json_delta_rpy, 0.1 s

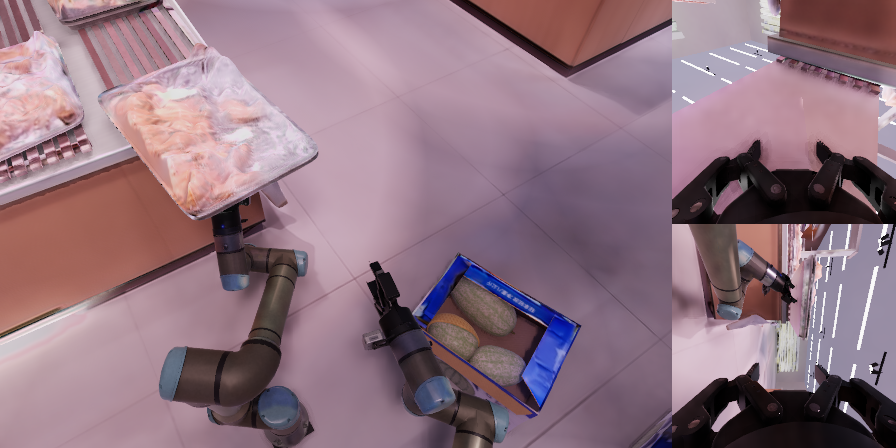R 317 330 668, 17 98 0, -1 0 100, 87. L 129 772 726, 27 66 70, -88 46 -10, 88. Camera -21 -76 1600, 30 50 -82, 85 -52 -1

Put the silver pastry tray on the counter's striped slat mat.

{"right": {"position": {"x": -0.5, "y": 1.0, "z": 0.6}}, "left": {"position": {"x": -2.2, "y": 13.1, "z": 0.0}}}
